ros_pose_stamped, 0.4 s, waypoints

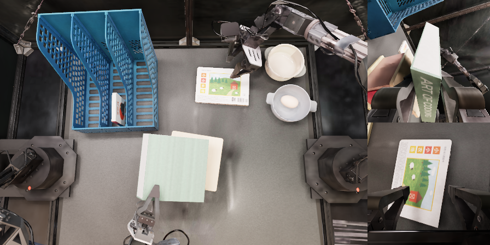R 318 -137 60, -31 46 -83, 95 9 -30, 62. L -48 81 180, 91 -40 -8, -4 -27 96, 27. Camera 15 -5 788, 17 3 -99, 0 -100 -3
right_pose: {position: {x: 0.3178, y: -0.1374, z: 0.0602}, orientation: {x: -0.671, y: -0.683, z: -0.060, w: 0.284}}
right_gripper: {position: 0.0624}
left_pose: {position: {x: -0.0485, y: 0.0815, z: 0.1804}, orientation: {x: 0.660, y: 0.319, z: 0.444, w: 0.515}}
left_gripper: {position: 0.0265}

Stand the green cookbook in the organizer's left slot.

right_pose: {position: {x: 0.3178, y: -0.1375, z: 0.0601}, orientation: {x: -0.670, y: -0.683, z: -0.059, w: 0.284}}
right_gripper: {position: 0.0622}
left_pose: {position: {x: 0.0163, y: 0.1953, z: 0.2526}, orientation: {x: 0.773, y: 0.207, z: 0.507, w: 0.319}}
left_gripper: {position: 0.0000}
